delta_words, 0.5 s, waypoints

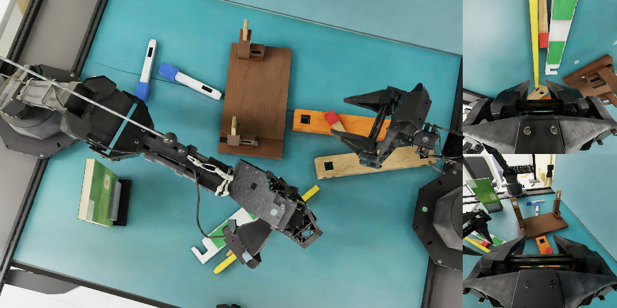R 216 838 276, -86 33 40, 42 1 91, 65. L 117 909 108, 18 97 16, -63 -1 78, 37. Camera 979, 0 97 23, 100 0 0

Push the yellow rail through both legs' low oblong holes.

R left 1 down 1 near 1 tipaway 0 L right 3 down 2 near 2 tipnear 1 open 1
